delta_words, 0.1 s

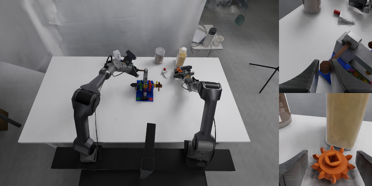R 329 903 771, -17 34 92, 98 0 18, 69. L -11 760 648, 55 68 48, 65 0 -76, 14. Camera 927, 1 85 52, 100 -2 0

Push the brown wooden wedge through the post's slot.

R right 0 tipaway 0 open 1 L right 8 down 1 tipaway 0 close 14
